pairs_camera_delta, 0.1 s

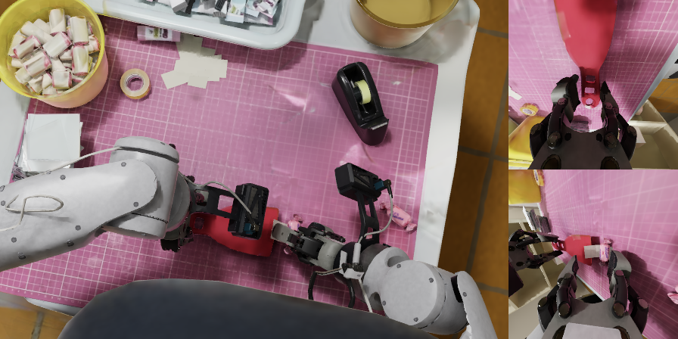R 54 94 1016, -62 -25 74, 70 26 67, 55. L -93 73 1008, 14 21 97, -17 97 -18, 36. Camera 1052, 0 -18 -98

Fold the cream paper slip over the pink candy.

R: position x=+0 y=+0 z=+0 rotation rx=+0.0 ry=+0.0 rz=+0.1 grip=+1 | L: position x=+5 y=-1 z=-4 rotation rx=-0.2 ry=+1.5 rz=-0.3 grip=-36
